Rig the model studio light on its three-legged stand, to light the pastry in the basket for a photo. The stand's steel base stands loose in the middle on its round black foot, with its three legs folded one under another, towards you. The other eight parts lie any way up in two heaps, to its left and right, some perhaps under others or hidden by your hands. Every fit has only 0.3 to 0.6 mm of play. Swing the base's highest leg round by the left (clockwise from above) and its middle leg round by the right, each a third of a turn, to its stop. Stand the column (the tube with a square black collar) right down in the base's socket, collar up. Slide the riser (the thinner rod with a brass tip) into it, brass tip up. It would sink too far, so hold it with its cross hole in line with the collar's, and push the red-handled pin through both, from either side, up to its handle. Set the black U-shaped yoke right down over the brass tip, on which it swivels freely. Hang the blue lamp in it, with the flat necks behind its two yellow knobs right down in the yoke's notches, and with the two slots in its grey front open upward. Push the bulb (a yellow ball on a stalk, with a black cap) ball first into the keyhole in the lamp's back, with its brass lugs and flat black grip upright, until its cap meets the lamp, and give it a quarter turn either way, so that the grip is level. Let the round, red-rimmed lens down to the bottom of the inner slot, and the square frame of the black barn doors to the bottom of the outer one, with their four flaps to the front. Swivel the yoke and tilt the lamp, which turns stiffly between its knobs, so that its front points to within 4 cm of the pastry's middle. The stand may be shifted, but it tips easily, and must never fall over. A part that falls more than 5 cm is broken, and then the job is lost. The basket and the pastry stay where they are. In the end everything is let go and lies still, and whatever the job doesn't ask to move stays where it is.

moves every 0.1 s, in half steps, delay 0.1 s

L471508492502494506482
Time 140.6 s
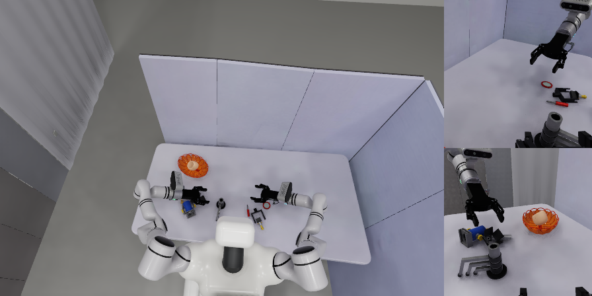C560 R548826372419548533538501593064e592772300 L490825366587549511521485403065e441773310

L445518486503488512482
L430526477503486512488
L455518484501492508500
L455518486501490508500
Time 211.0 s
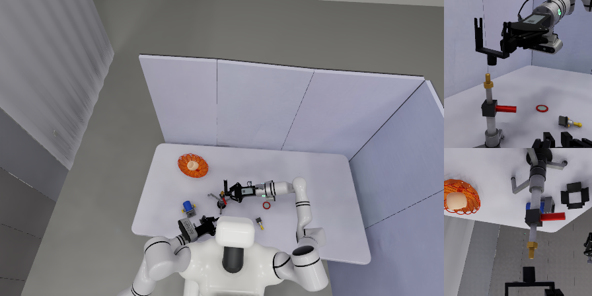C560 R510792356405532499505512401004e592770305 L507819333579534552555501416017e432766244

R490500499492502505497
R490504501488502505497
R490506501488502505497e503496508
R488504501489500507497
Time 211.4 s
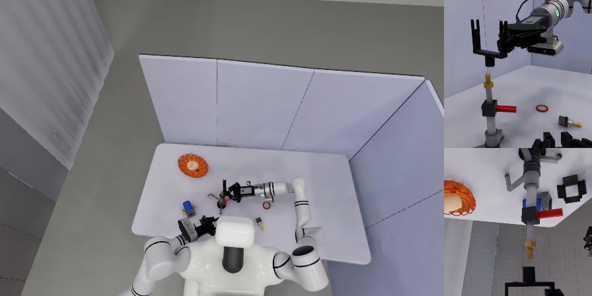C560 R508792356404529499503505400004e591770305 L507819333579534552555501416017e432766244

R490506501489502507497
R492504501494500504497
R496500498
hold
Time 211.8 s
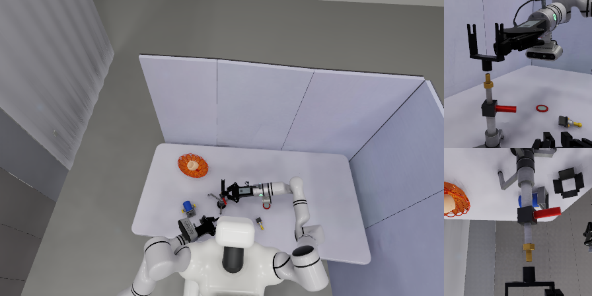C560 R506793356403525497503500400004e591769306 L507819333579534552555501416017e432766244

hold
hold
R498504500
R498506500500500498497
R498510500
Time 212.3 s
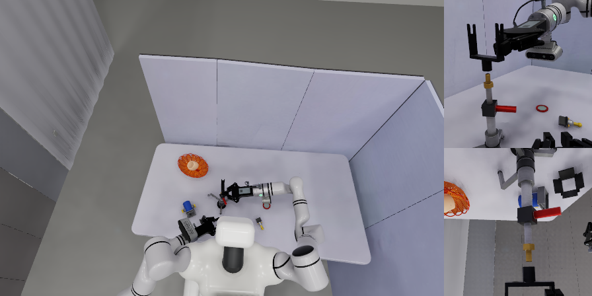C560 R506793356403525497503500400004e591769307 L507819333579534552555501416017e432766244

R500512498
R500516498
R500516498
R498512498e508496501
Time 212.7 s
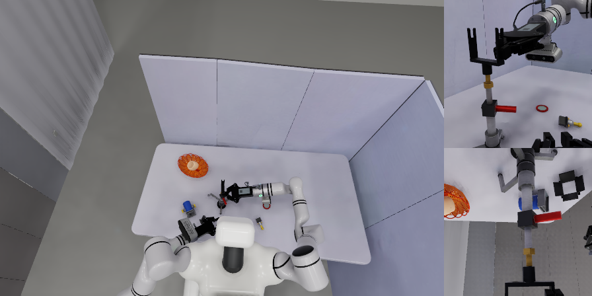C560 R506795356403526497503500400004e591769307 L507819333579534552555501416017e432766244

R498506500e510496501
R502502502
hold
hold
